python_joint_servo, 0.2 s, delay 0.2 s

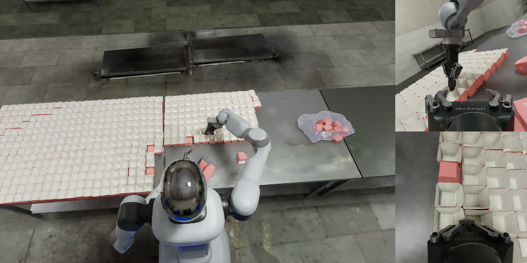R joints 12 64 -82 50 39 -4 -49, 631 -135 40, 12 42 -90, 99 0 14, 2. L joints 81 -67 4 -114 12 15 4, 428 -67 142, 75 -62 -24, -66 -66 -37, 79. Camera -186 -28 1428, 52 -4 -85, -7 -100 0
right.servo_j([0.206, 1.113, -1.424, 0.879, 0.672, -0.070, -0.856])
right.gripper.move(0.002)
left.servo_j([1.408, -1.174, 0.069, -1.981, 0.206, 0.261, 0.070])
left.gripper.move(0.079)

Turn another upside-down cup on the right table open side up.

right.gripper.move(0.001)
left.servo_j([1.404, -1.175, 0.074, -1.981, 0.203, 0.263, 0.073])
left.gripper.move(0.080)
